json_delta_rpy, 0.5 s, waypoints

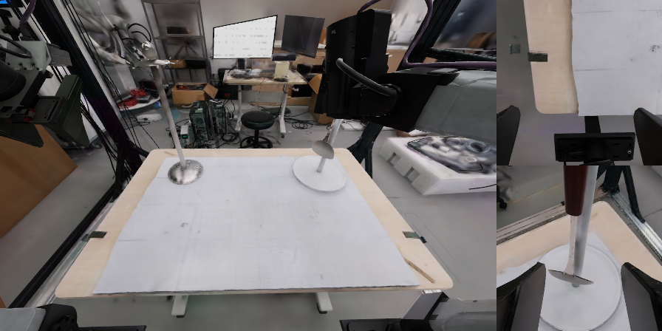R 404 -249 317, 84 -51 -18, -51 -86 7, 58. L 278 352 301, 46 -2 -89, -2 -100 1, 87. Camera -1 -2 477, 75 -2 -66, -2 -100 1

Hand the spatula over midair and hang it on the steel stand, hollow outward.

{"right": {"position": {"x": 15.5, "y": 9.5, "z": 15.2}, "rotation": {"roll": -2.2, "pitch": -10.1, "yaw": -6.4}, "grip": 0.65}}
